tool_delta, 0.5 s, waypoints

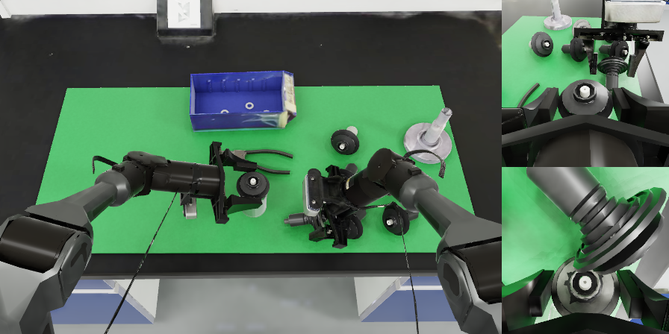R 120 816 348, -47 88 0, -2 0 -100, 65. L -6 750 389, 90 43 11, 11 2 -99, 64. Camera 849, -1 87 50, 100 1 0

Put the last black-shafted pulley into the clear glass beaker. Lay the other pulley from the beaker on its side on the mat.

R499503503499501499465 L495506504496500500459
